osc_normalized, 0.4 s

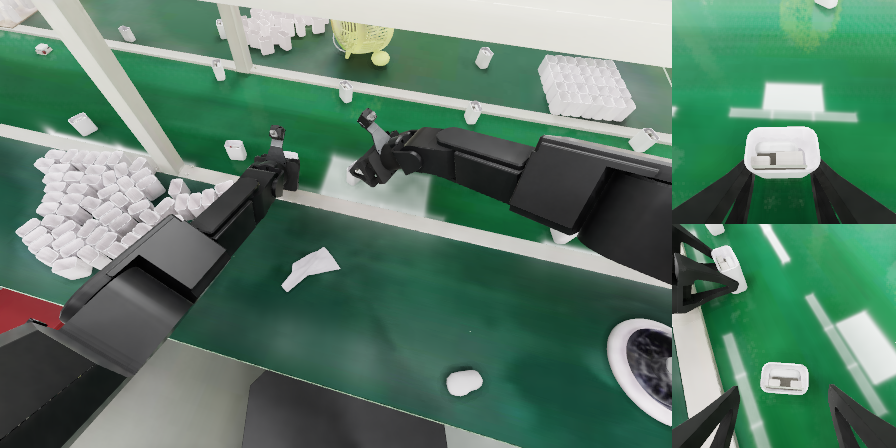R 680 -32 69, 44 55 -71, 79 -61 1, 67. L 716 150 18, 80 -17 -58, -21 -98 0, 42. Base. Camera 218 24 593, 50 1 -87, 1 -100 0

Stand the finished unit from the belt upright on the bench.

[0.108, 0.063, -0.043, 0.015, -0.039, -0.122, -0.35, 0.003, -0.001, 0.003, 0.000, 0.000, 0.000, -0.34, 0.000, 0.000, 0.000]
